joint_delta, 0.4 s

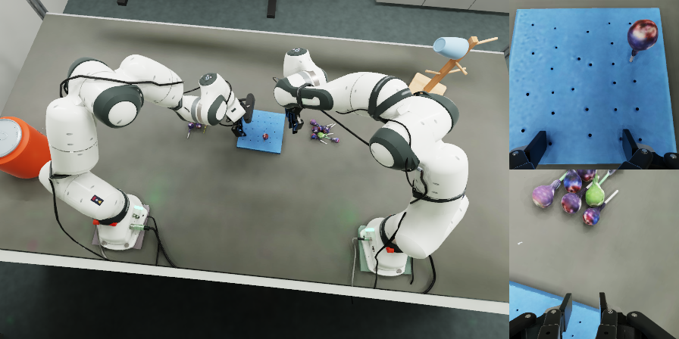R joints 47 30 -8 -103 12 114 100, 404 -133 91, -31 -11 -94, -86 -40 33, 34. L joints -25 32 -20 -123 -26 166 76, 429 73 18, -1 -37 -93, -100 5 0, 85. Camera -200 -5 1206, 34 2 -94, 9 -100 2

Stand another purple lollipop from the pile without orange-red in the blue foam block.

R653547400517293431880505 L500499502499502498500499
